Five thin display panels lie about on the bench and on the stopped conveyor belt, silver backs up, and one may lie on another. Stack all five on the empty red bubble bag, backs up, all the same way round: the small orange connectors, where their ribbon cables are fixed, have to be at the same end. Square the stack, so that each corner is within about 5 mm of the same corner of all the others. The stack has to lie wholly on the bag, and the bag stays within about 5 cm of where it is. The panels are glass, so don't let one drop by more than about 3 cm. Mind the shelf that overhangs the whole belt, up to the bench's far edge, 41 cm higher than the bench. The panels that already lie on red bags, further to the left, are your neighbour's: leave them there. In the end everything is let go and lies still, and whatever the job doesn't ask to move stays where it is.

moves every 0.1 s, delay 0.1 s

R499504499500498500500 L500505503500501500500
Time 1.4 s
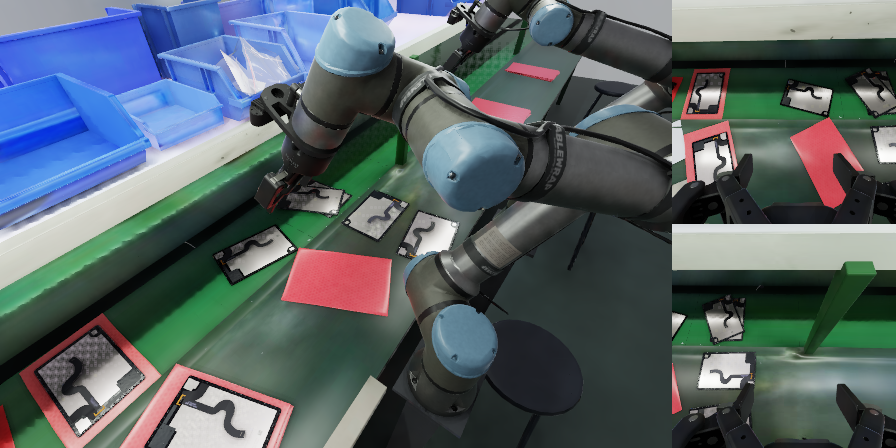C544 R583597513462589527559501581088 L476596366461588527559501581088

R497509498500496499500 L499509506500502499500
R494521496499491498500 L498522514499505498500
R491530495499488497500 L496531519498507497500
R487545492498482496460 L495548529497511496500
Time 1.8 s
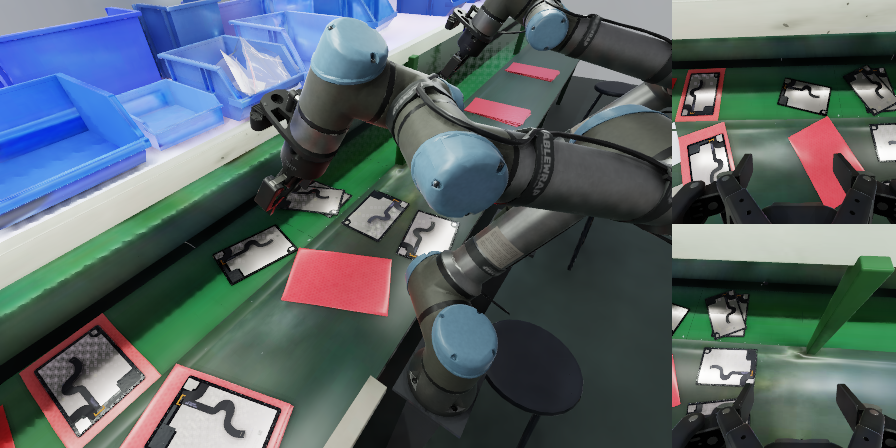C544 R582602513462589524553500585088 L475601369463589528562501578088

R483553490498478495460 L494557534497512495500
R482560489499475494460 L494564539496514495500
R482559490499476494466 L494563538496514495500
R482560490500476494481 L494563539496514495500
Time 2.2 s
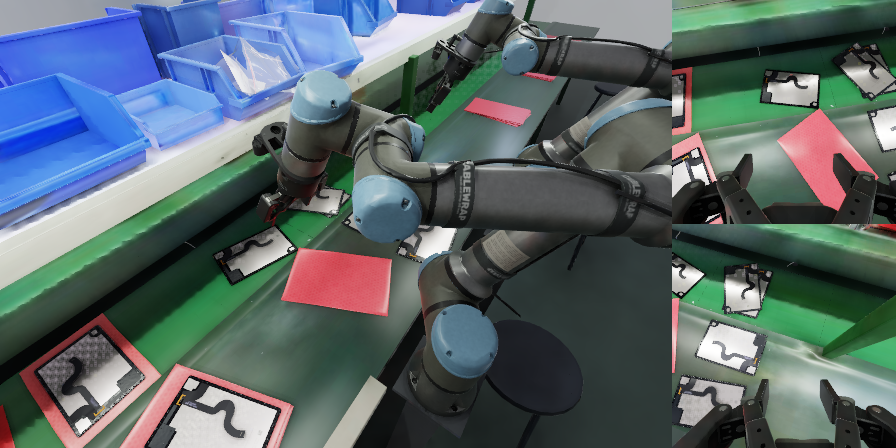C544 R576621509463592512528499596053 L473621381473592529574500567088

R482559489500476494492 L494563538496514495500
R481560489501475494500 L494563540495514496500
R481559489501475494500 L494563539495514496500
R480559489501475494500 L494562541495514496500
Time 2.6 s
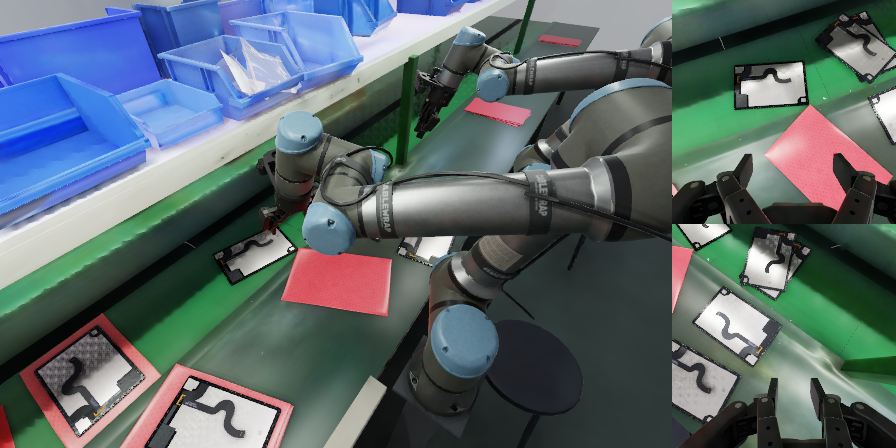C544 R569643505468595501497498600039 L471644396484595528585499553088

R480558489502475494500 L494561541495514496500
R478558489502475495500 L494560543495515496500
R477558490503475495500 L492558544495514497500
R474556490503475495500 L492556547494514497500
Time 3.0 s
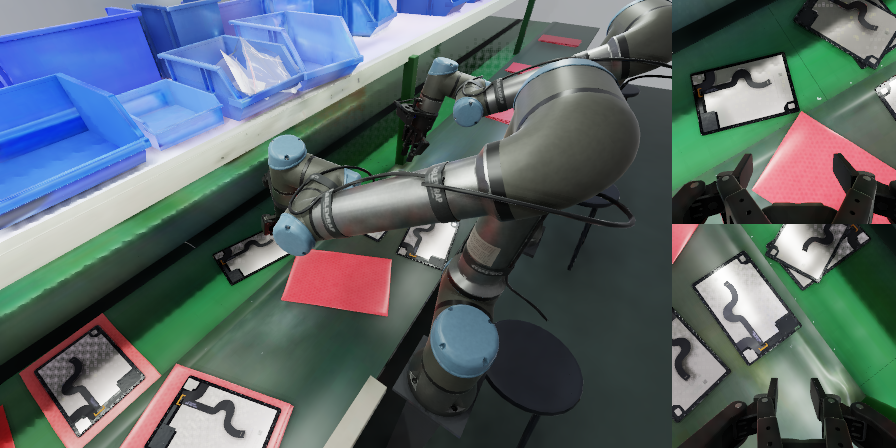C544 R562664502476597495466496594039 L469666411493597524593498537088

R471555491504475495500 L491554550494514497500
R464550492504476496500 L490548555494515497500
R459546493505476496500 L490543558494514498500
R451536494505475496500 L489533564494514499500
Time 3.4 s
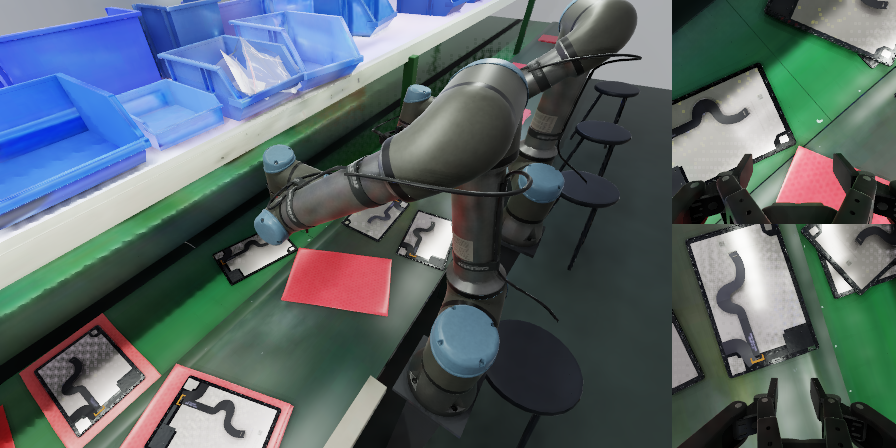C544 R550684499484598493438495578039 L465685430500599517598496520088

R446529495505475497500 L489528567494514498500
R440516498505475498500 L487517570494515498500
R439509498505475498500 L488513571494514498500
R438505500506475498500 L488507571494514499500
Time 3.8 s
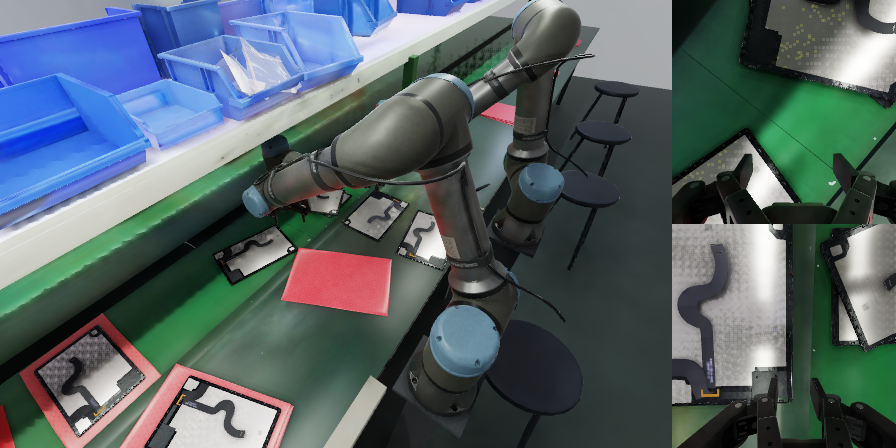C544 R530693497489599495417494555039 L461694454505599509600495502088

R438506500506475498500 L488505572494514500500
R447505500505479499500 L490503561494513500500
R456502500504483499500 L492502550495510500500
R472501500503489500500 L495502532497506500500
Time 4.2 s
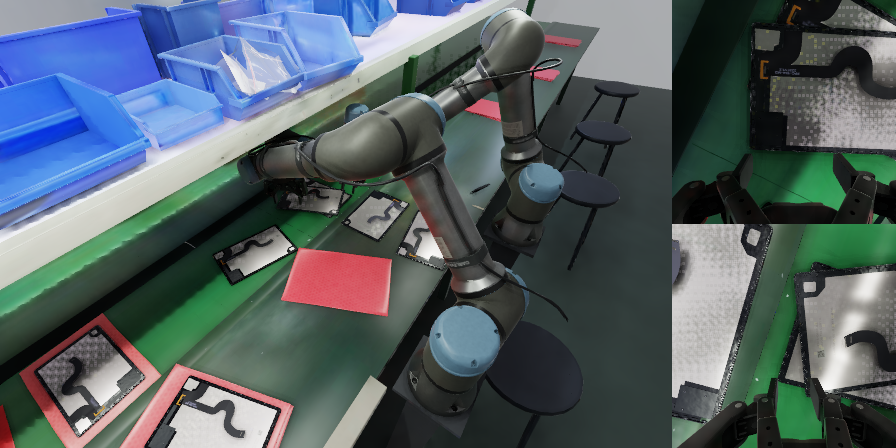C544 R509695497492600499404492528039 L456695479506600501599494486088

R480501500502493500500 L496501522498504500500
R492501500501497500500 L499502509
R495500500 L500501504
hold
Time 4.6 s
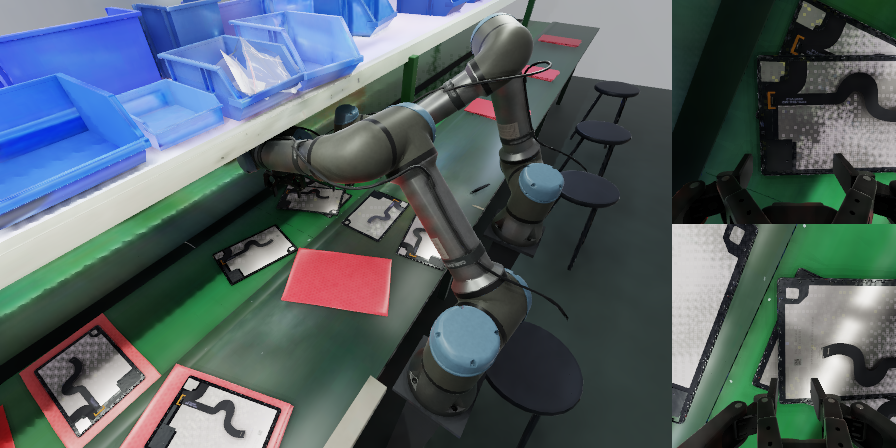C544 R503695497492600501402492519039 L455695486506600498598494481088

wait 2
R500503498 L501508499
R500506497 L501515499
R501509497 L501520499
R501510498 L501520499
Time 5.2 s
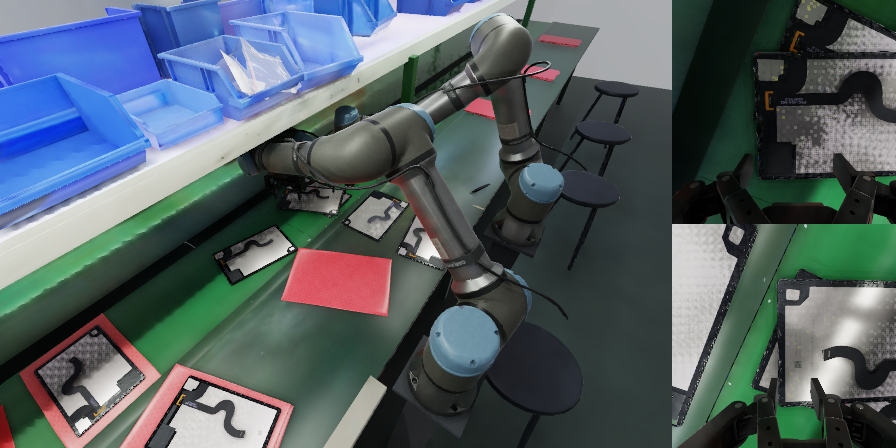C544 R503696497492600501402492519039 L455698486506600498598494481088

R500508499 L501515499
R499506500 L501510499
R500504500 L501505500
R500503500 L501504500
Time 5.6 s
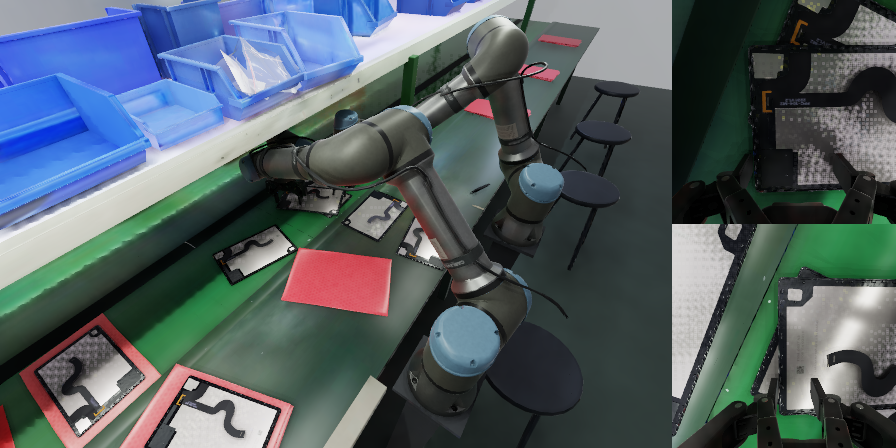C544 R503699496492600501402492519039 L455703486506600498598494481088

L501503500
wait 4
R498499500 L503501500
R496498500500500501500 L505502500500500499500
R495488500 L506492500
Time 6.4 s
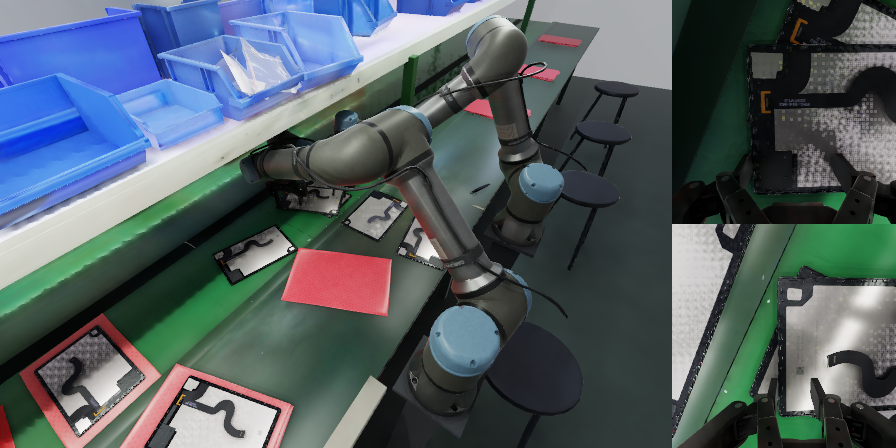C544 R502699496492600501402492519039 L456704486506600498598494481088

R496479500 L506483500
R498476495 L506480496
R498479490 L505481492
R501488475 L509490477
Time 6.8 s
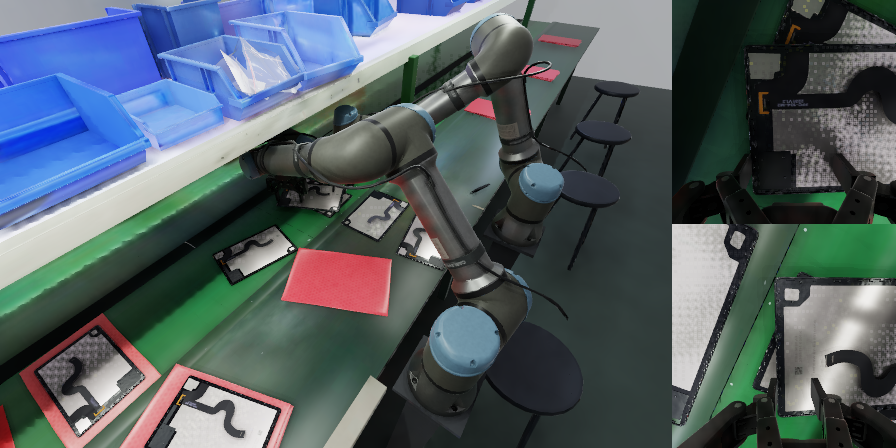C544 R503694496493600501402493519039 L457699484506600498598493481088

R504492465 L512495467
R509496448 L517498450
R511495439500499503500 L518497441
R513495431 L520497432
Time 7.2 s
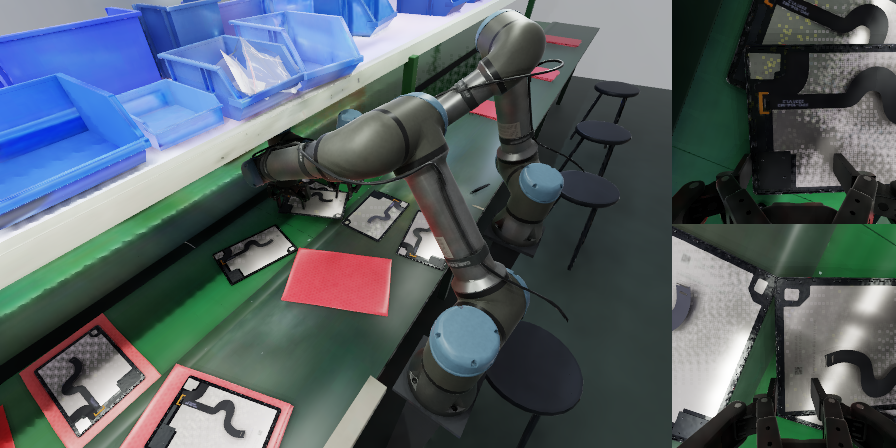C544 R506693482493600501402493519039 L460698470506600498598493481088

R513494431 L520497433
R513495431 L520497432
R513496432 L520497433
R513496432 L520498433
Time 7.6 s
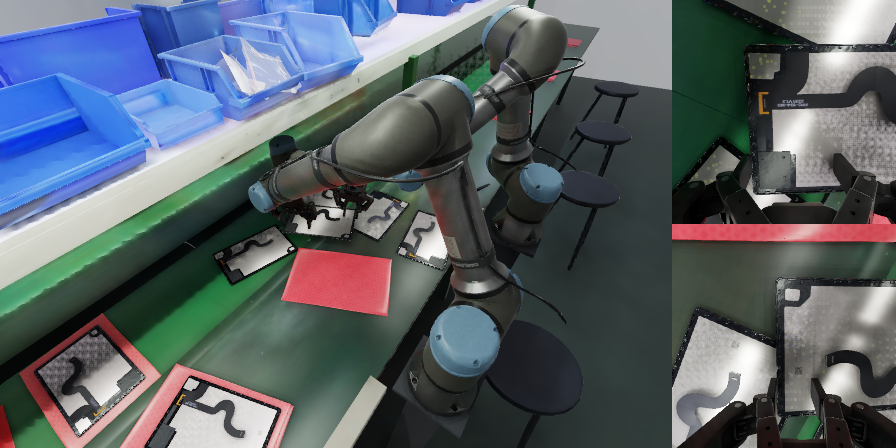C544 R513693457492600501402492518039 L467698445506600498598493481088

R514496432 L520499432
R514495431 L520498432501500500500
R514496431 L520498432
R514497431 L520499433
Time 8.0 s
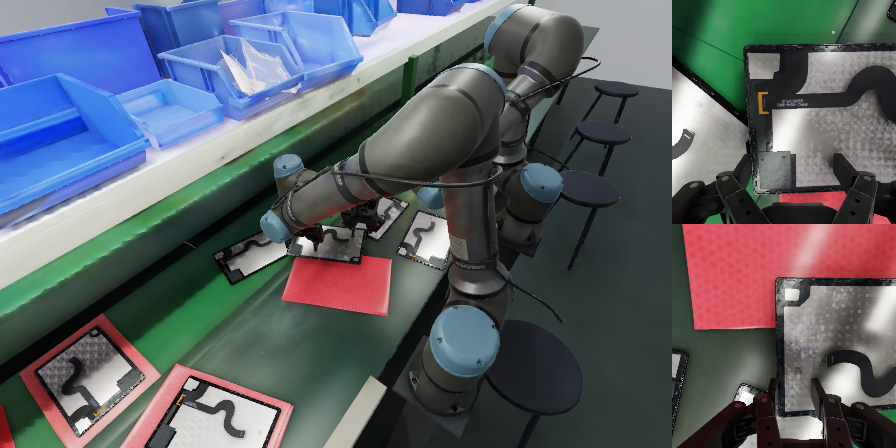C544 R520693432492600501402491518039 L474697420506600498598494481088

R514498432 L520501433
R511498442 L517501442
R509497452 L515500452
R504497469 L510500469
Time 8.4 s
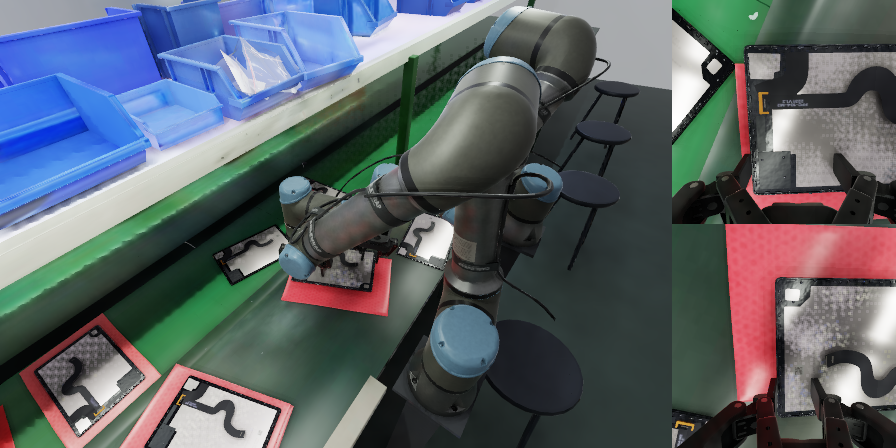C544 R526693409491600501402491518039 L480698397506600499598494482088

R502497478 L508499479
R498497490 L504500492
R497497495 L503499497
R496497499
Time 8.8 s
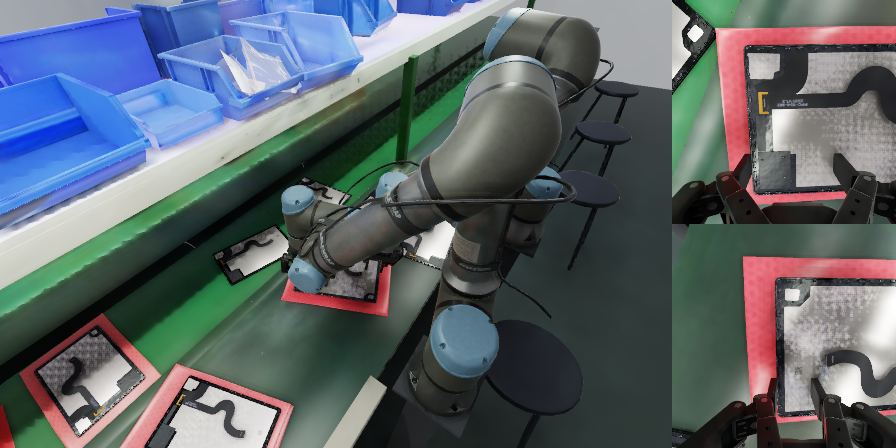C544 R527693402491600501402491518039 L482697390506600499598494481088

R496497499 L502500500
R496497499 L502500500
R496497499 L502500500
R496497499 L502500500
R496497499 L502500500
R496497499 L502500500
R496497499 L502500500
R496497499 L502500500
R496497499 L502500500
R496497499 L502500500
R495499499500499502500 L502502499500499500500
R495501499 L501504499
R495503498 L501505498
R496504499 L502506499
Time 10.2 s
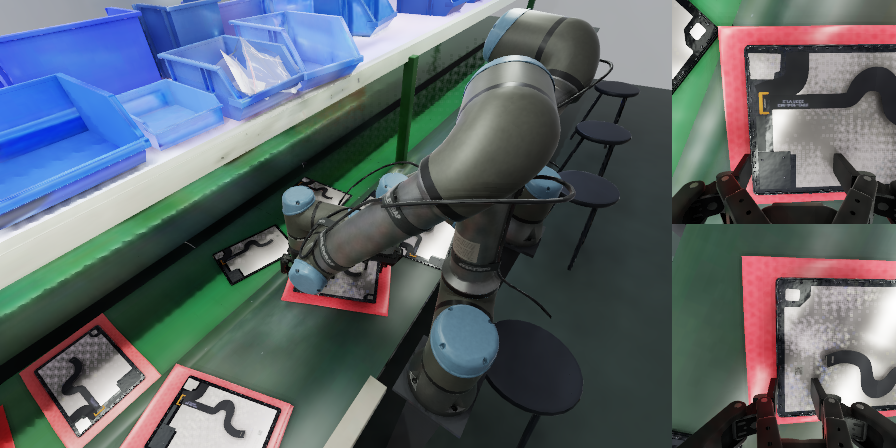C544 R527694401490600502402490517039 L481698390505600499598495482088

R496503499 L502505499
R496501499 L502504500
R498500499 L501502500500500500500
R500501500 L500501500
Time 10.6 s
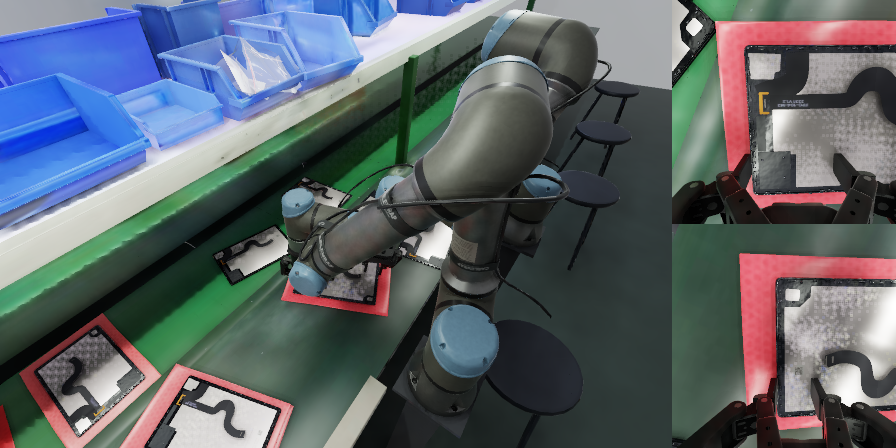C544 R527696401490600502402490517039 L481699390505600499598495483088

R502500499 L499500500
R503500499 L498500500
R502498499 L497499501
L498499500
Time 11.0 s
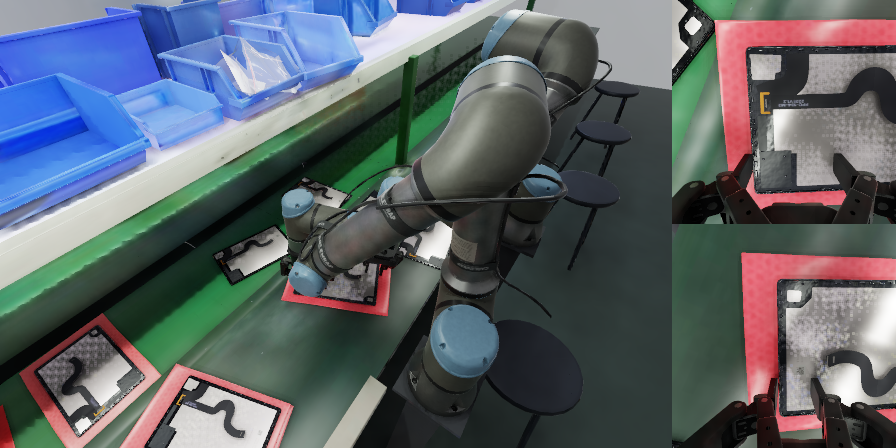C544 R528696401490599502402490517039 L481700390505600498598495483088

R499498500 L498499500
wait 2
R500493500 L499490500
R500488500 L499480500
R501487503 L501477505500501501500
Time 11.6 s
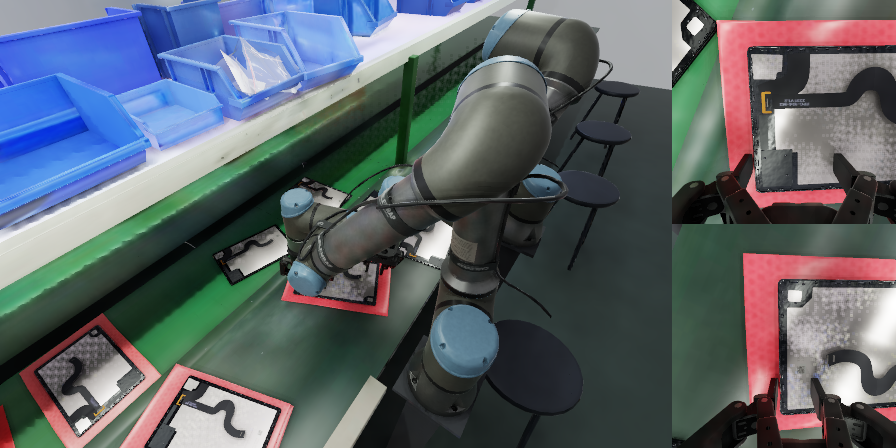C544 R528695401490599501402489517039 L481698390505600498598494483088

R502490507500501500500 L504483510
R507496518500504500500 L511492524500503500460
R511501527500506500500 L515496534500505499460
R517503540500508500500 L522500551500508499460
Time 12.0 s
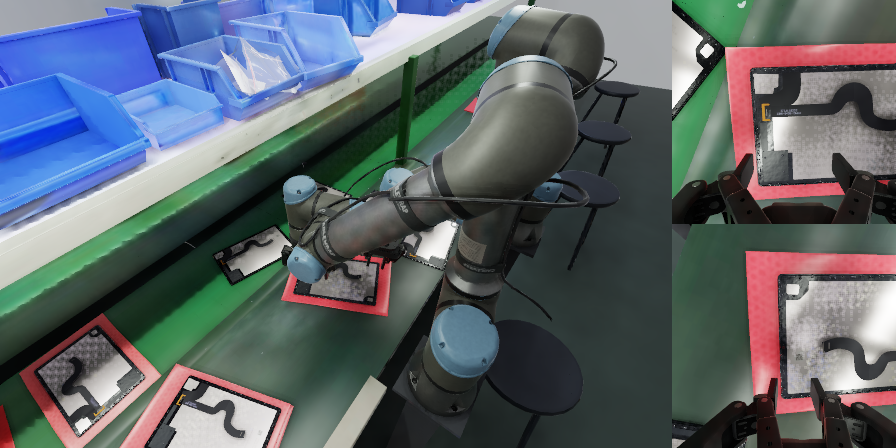C544 R529692405490599502403489520039 L483693395505600498598495480078

R519501547500509501500 L527500560500510498469
R521501552500510501500 L531500567500510498485
R521502553500511501500 L532500567499510498494
R521502553500511500500 L532501567499510498500
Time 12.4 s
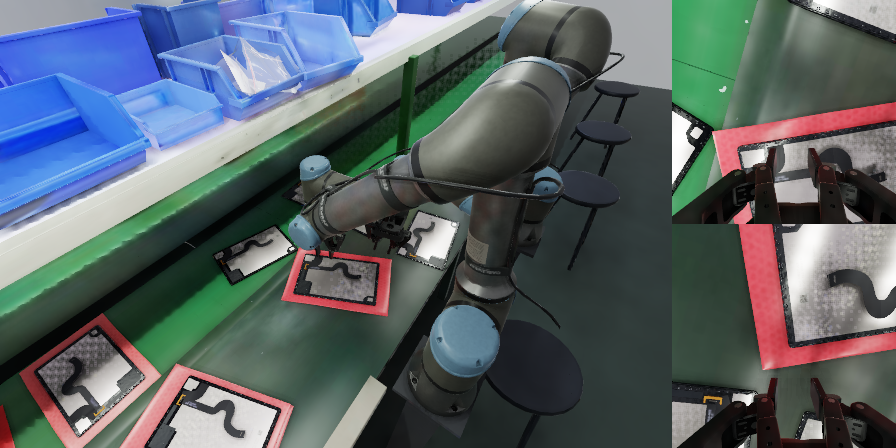C544 R536693422489599503406489531039 L493692417507600498595493469038

R521500554501511500500 L532501567499511498500
R520500554501510501500 L532502566499511498500
R521500555501510501500 L532502566499510498500
R521500555500511501500 L533502566499510498500
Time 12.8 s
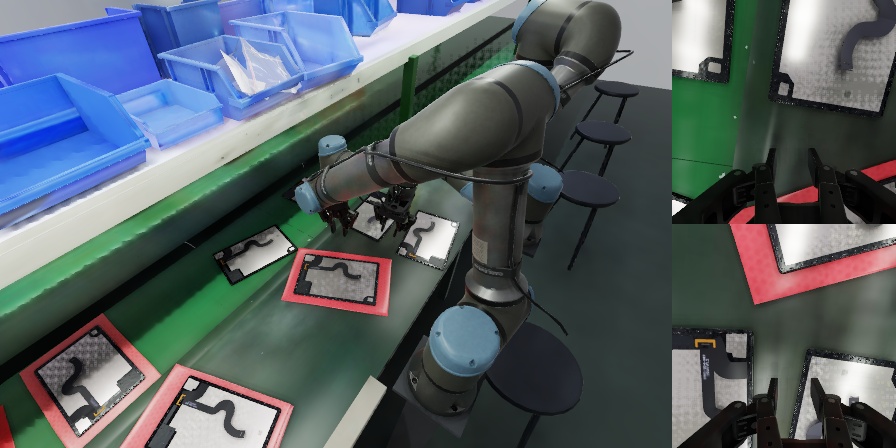C544 R544693442489599505411488543039 L504693441509600495589490456038

R521500555500511500500 L533501566499510498500
R517500548500509500500 L529501556499509498500
R514500540500507500500 L523501547499508499500
R509500525500505500500 L515501529500505499500
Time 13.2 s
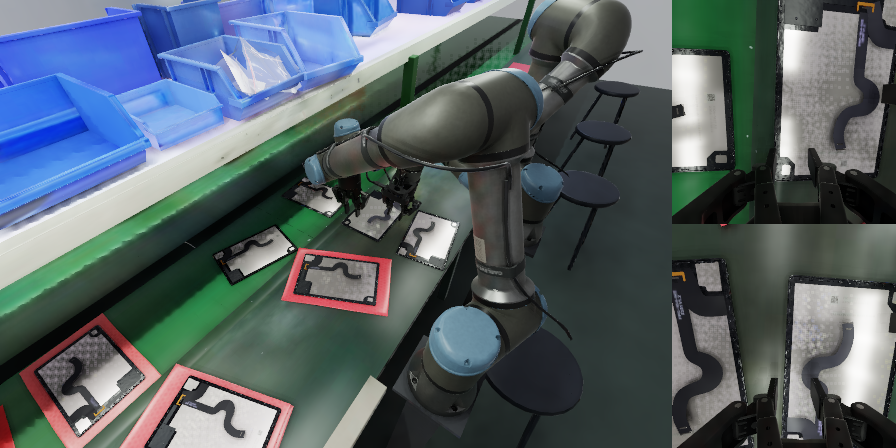C544 R551693461489599507417487554039 L515693463510599493583487446038

R507501517500503500500 L510500520500503500500
R503501507 L505500508
R502500503 L503500504
hold
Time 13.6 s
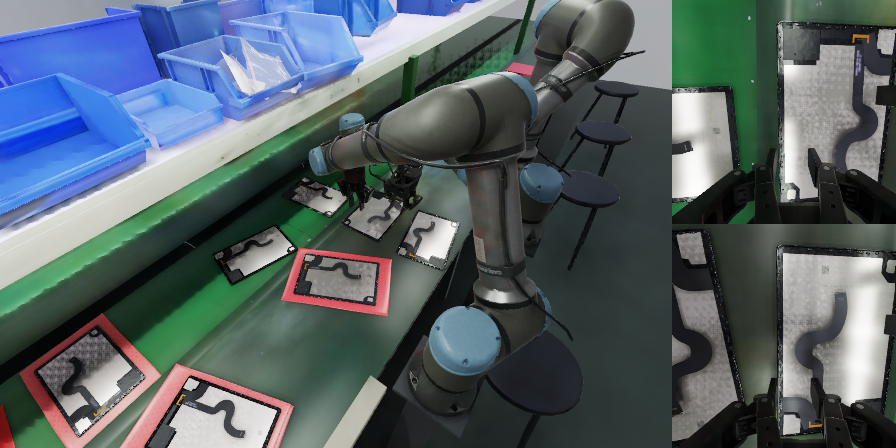C544 R553693467490599507419487557039 L518693470511599493581487443038

hold
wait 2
R501504499 L500505499
R501508499 L501508499
R500510499 L500511499
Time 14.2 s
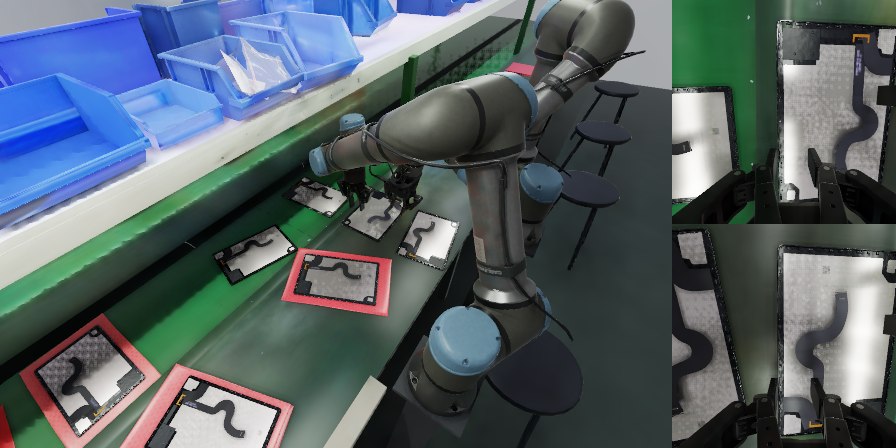C544 R553694466490599507419487557039 L519694470510599492581487443038

R500510499 L500511499
R500508499 L501509499
R499506500 L501506499
R499503500 L501504500
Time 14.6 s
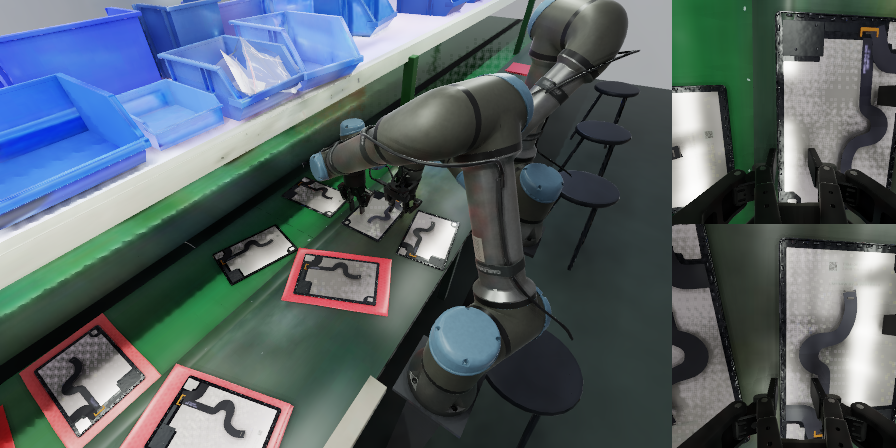C544 R553697466490599507419487557039 L519697470510599492581487443038

R499502500 L500504500
L500503500
hold
hold
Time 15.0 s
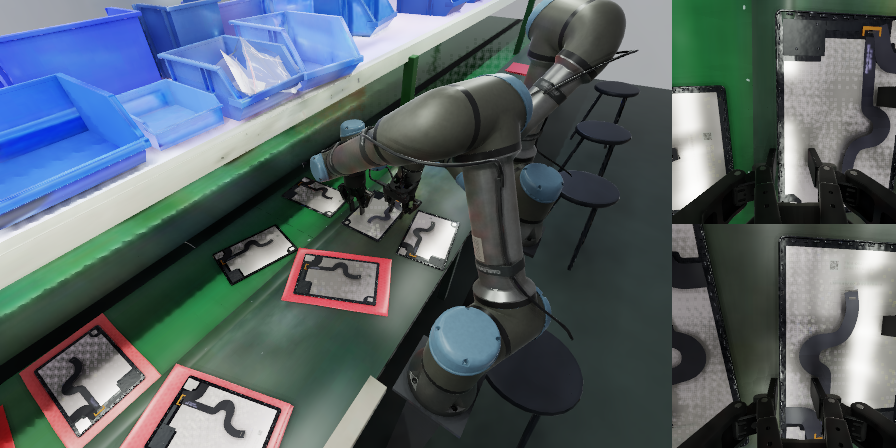C544 R553698466490599507419487557039 L519698470510599493581487443038

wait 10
R498499501 L503501498499501499500
R496498501500500501500 L505501497
R496493501 L505497497
R497490501 L505493498
R496489499500498501500 L503491495500498499500
R494490498500496502500 L501492492500495499500
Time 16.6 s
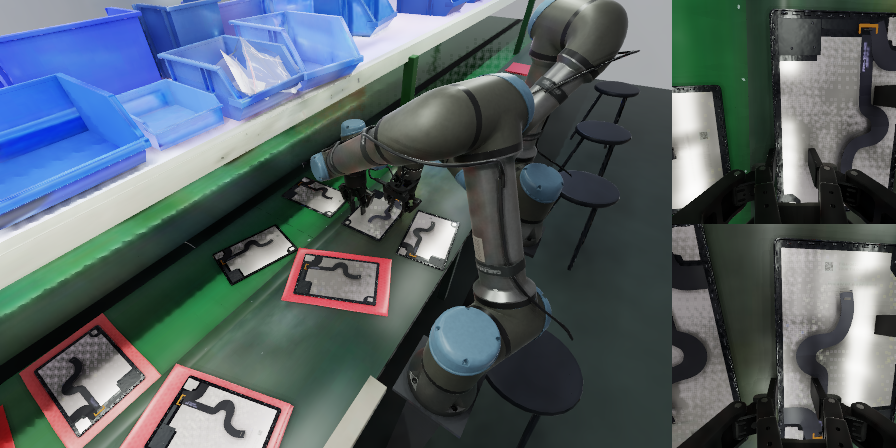C544 R553696466490599507419487557039 L520697469511599492581486443039

R492490493500489502500 L498492480500489499500
R490488490500483502500 L497491472500484499500
R485491485500475501500 L495493457500476499500
R482495482500470501500 L494496450500470499500
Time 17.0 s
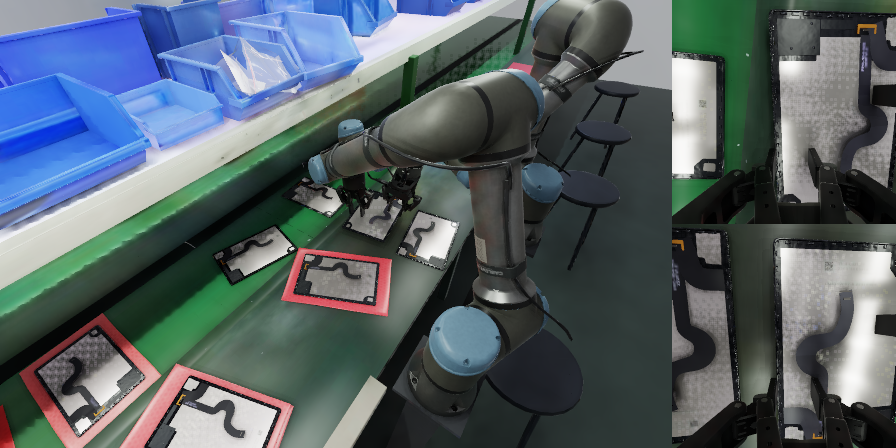C544 R551693464488599505411487544039 L518694461512599494589486456039

R478495479500467501500 L494496444500467500500
R477493478500467502500 L496494446500467500500
R475494476500468501500 L498495447501468500500
R474497476500467501500 L499497448501467499500
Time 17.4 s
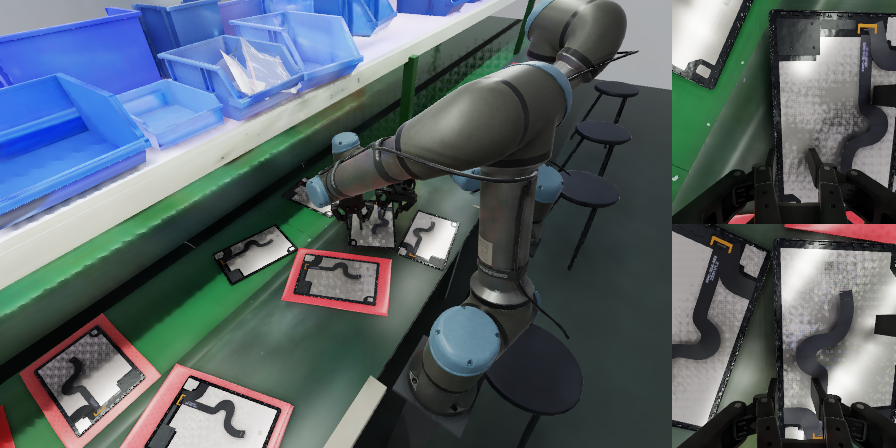C544 R545692457487599500401487505039 L515693441513599498599487495039

R472498474500467501500 L501498449501467500500
R472497473499467501500 L502498451501467500500
R470498471499467501500 L503499452501468500500
R470498470499467501500 L504499454501468499500
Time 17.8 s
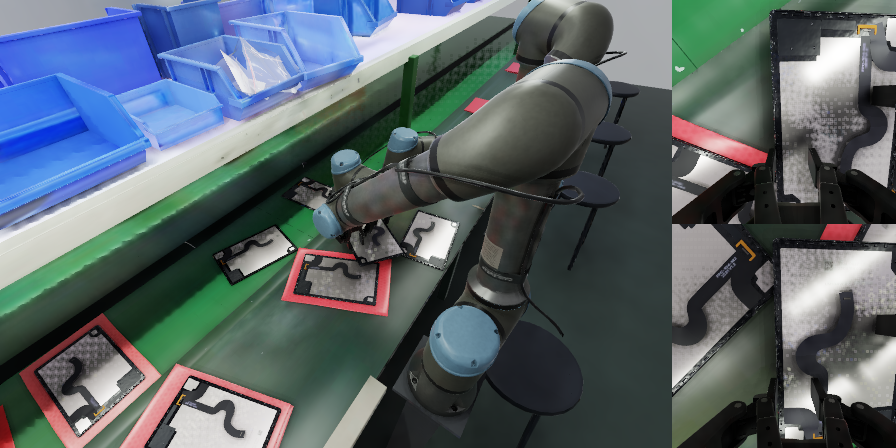C544 R536692448488599495408487464039 L515692422512599504593487536039

R469499467500467501500 L505498456501467500500
R469498465500467500500 L505498458501467500500
R468499463500467500500 L505498460501467500500
R468499462499467500500 L505498462501467500500
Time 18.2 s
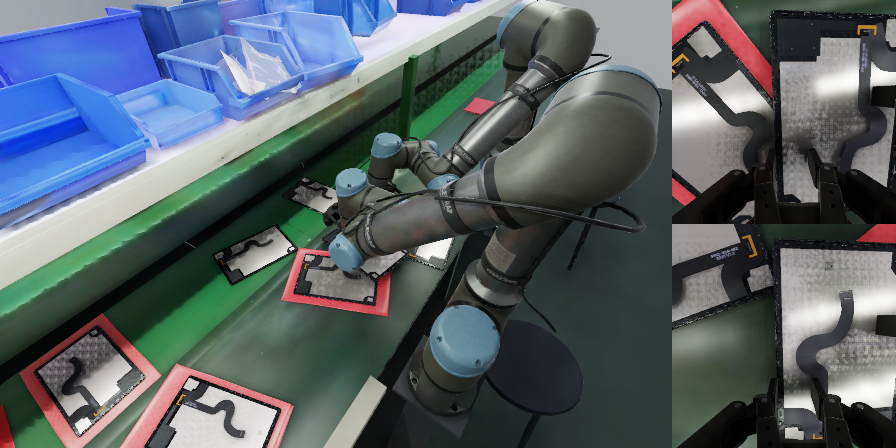C544 R525692437491599491430487429039 L517692405509599509570487570039

R468499460499467501500 L505498464501467500500
R468499458499466500500 L505498465501467501500
R474499462500471500500 L504498472501472500500
R478500467500476500500 L503498478501477500500
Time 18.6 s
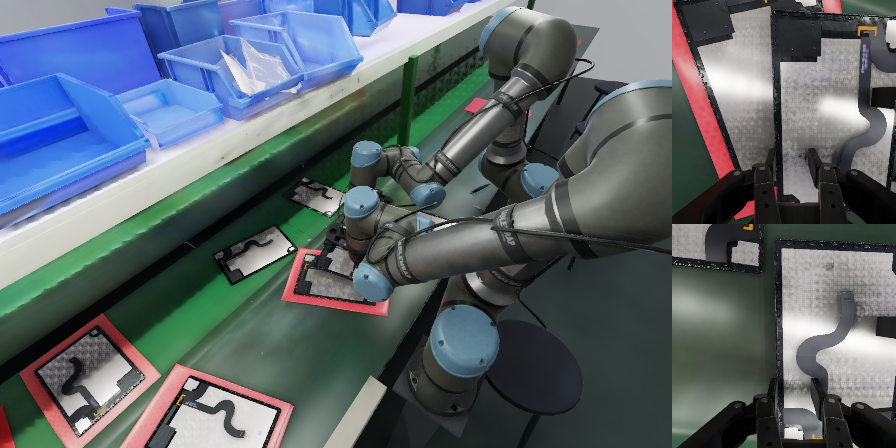C544 R513692424495599488465487407039 L519692391505599512535487593039

R487500477499485500500 L501499487501486500500
R491500483499490500500 L501499492501490501500
R497499491499496500500 L500499498501496501500
R498499494
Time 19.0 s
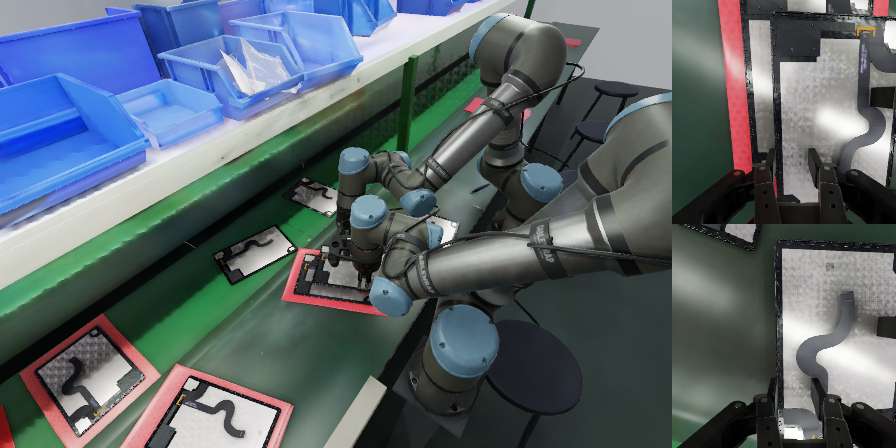C544 R509692417498599487483487402039 L520692386502599513518487598039

R500499496 L499498502
R500499496 L499499502
R500499496 L499499502
R500499497 L499499502
R500499497 L499498502
R500499497 L499498502
R500499497 L499499502
R500499497 L499499502
R500499497 L499499502
R500499497 L499499502
R500499497 L499499502
R492499494 L491499499
R484499491 L483498496
R474500487500500499500 L471499492
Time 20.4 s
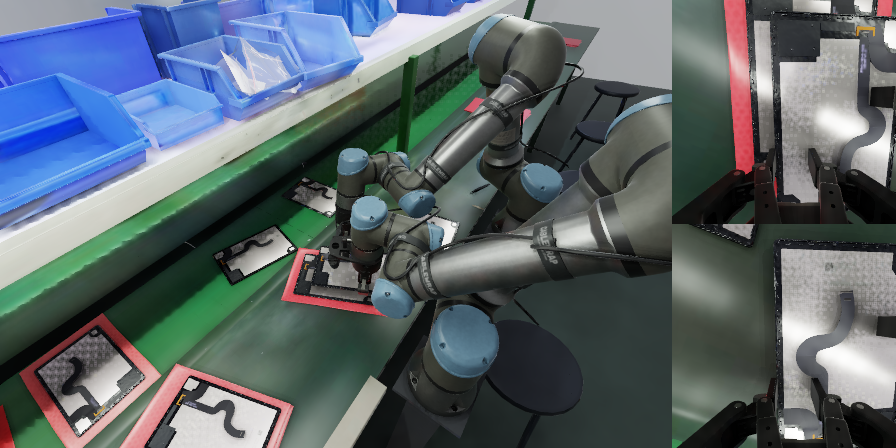C544 R507692416498599487484487402039 L519692385502599513517487598039

R469501486 L466500491502501500500
R473503487501501499500 L470503492
R481505490 L478505495
R492506494 L489506499
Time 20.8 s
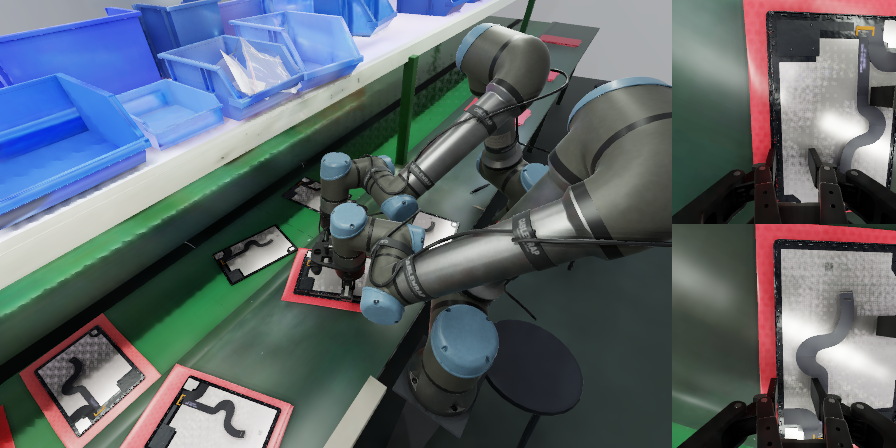C544 R497693412499599488483488402039 L509693381502599514518486597039

R496506495 L494505501
R500504497 L498503502
R500503497 L499502502
R501502498 L500501501
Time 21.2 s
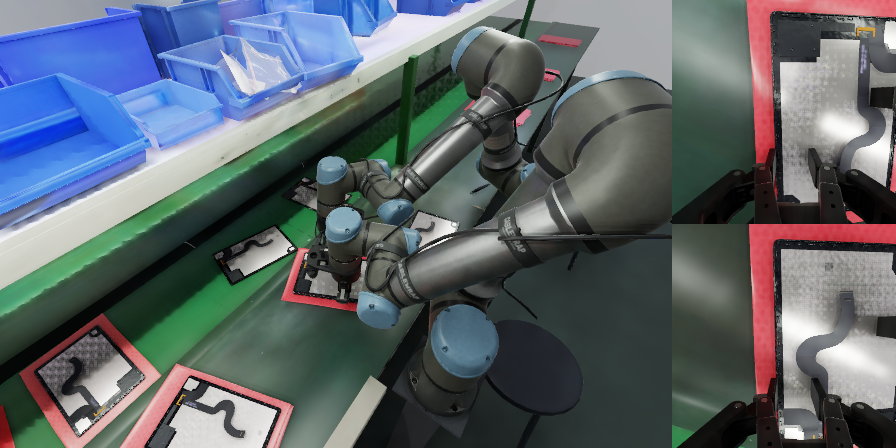C544 R495695411499599489482488402039 L507695380502599514518486597039

R501502500 L500501500500500499500
R502501501 L500500499
R501501503 L499500497
R501500503 L499499497
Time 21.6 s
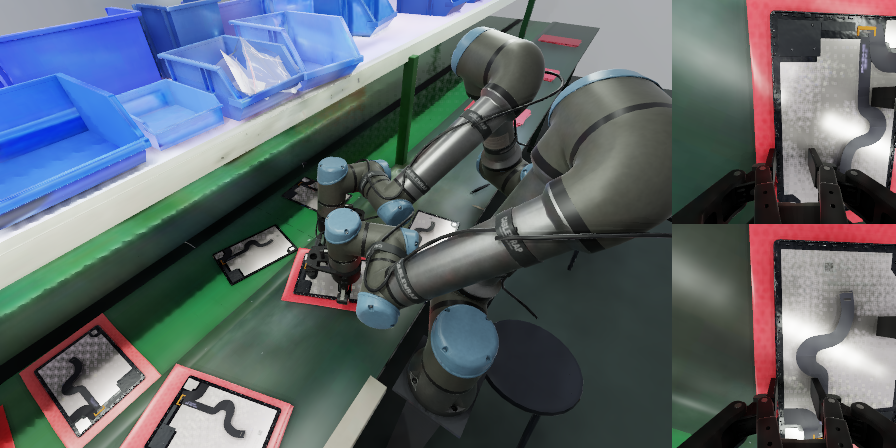C544 R496695411499599488483488402039 L507695380503599514517486597039

R500500502
hold
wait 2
R500494500 L500494500
R500488500 L500489500
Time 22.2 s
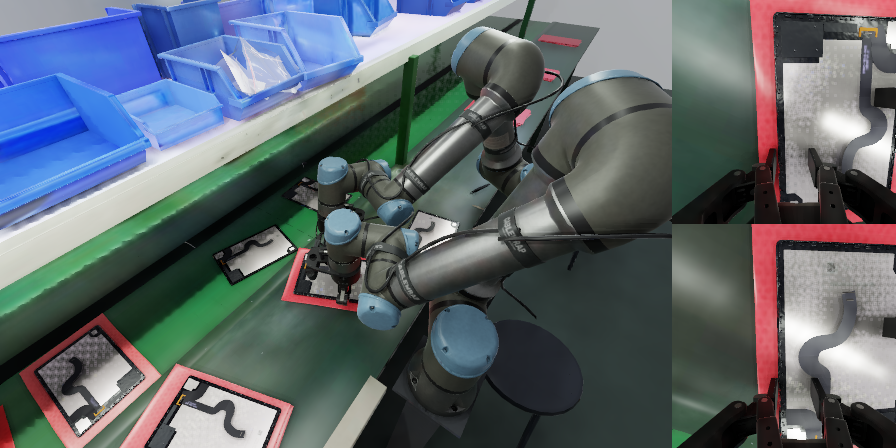C544 R496695412499599488483488402039 L507695379503599514517486597039

R504486503501501501500 L503487502
R508489506 L507491504500501501500
R520496514501502501500 L518495508500503501500
R528500520500503500500 L526498511500504500500
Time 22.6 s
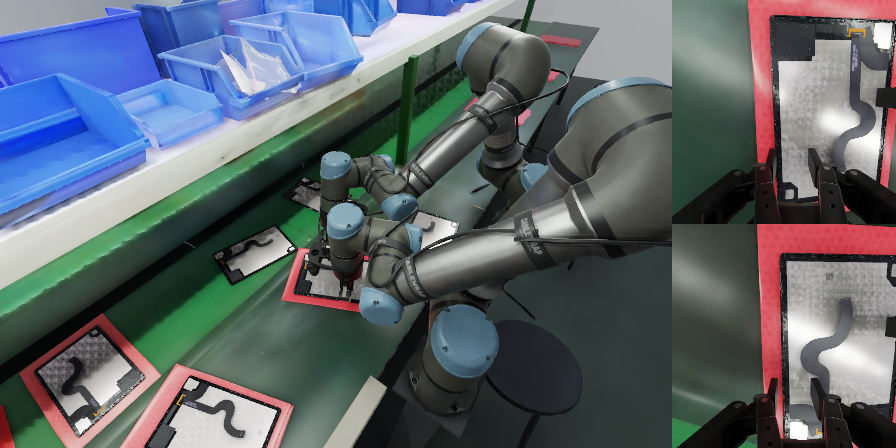C544 R498692414498599489482489402039 L509692380503599514518486597039

R542500531500505500500 L540500516499505500500
R551499537500506500500 L548500520499505500500
R558498540500507500500 L553500521499506501500
R558499540501507500500 L553500521499506500500
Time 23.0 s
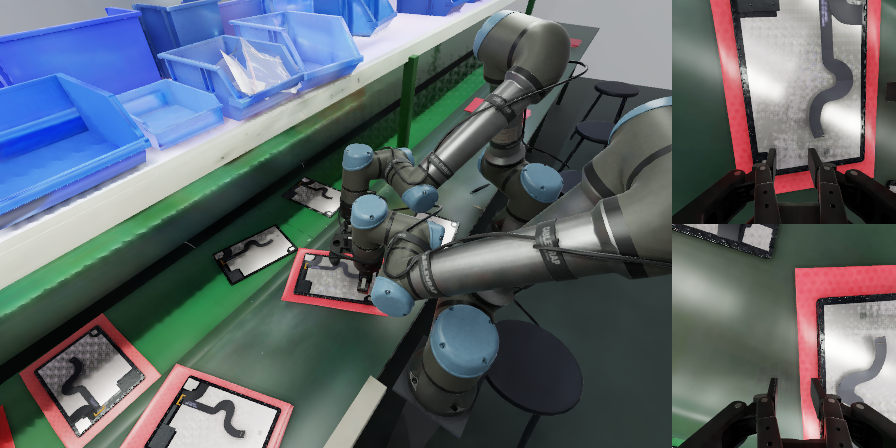C544 R514692425498599489476489404039 L523691386504599513524486596039

R557501540501507500500 L552500520499506500500
R557504540501506500500 L551500521499506500500
R558505540500506500500 L550503521500506501500
R558503539500506500500 L550505521500507500500
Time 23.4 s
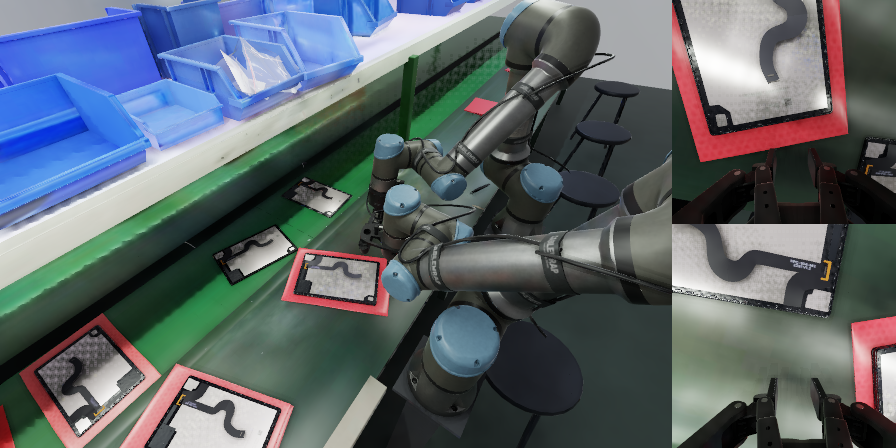C544 R535693439497599490468490406039 L542691394504599512532487594039

R558501539500507500500 L549505521500506500500
R558500538501507500500 L549503521499506500500
R558499538501506501500 L548501522499506501500
R558499538501506501500 L547500522499506501500
